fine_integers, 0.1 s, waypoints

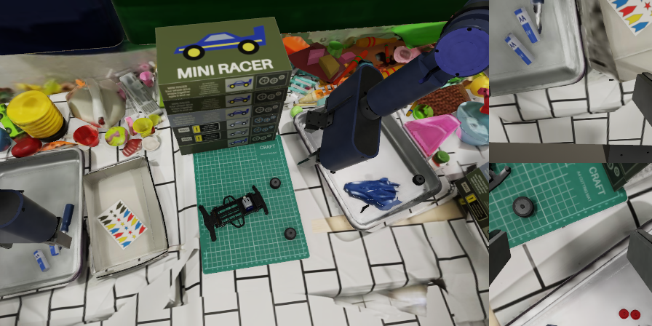R 590 1 118, 17 33 -93, 96 -26 8, 73. L 408 481 116, -1 0 -100, -1 -100 0, 90. Camera 293 147 623, 46 -3 -89, -2 -100 2
59049,53,11769,-23179,-18089,-5044,7260,40826,48095,11558,-31376,214,225,8956

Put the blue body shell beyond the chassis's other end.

60374,-2850,11745,-23059,-17912,-6015,7288,40925,48384,11720,-31375,216,215,8956
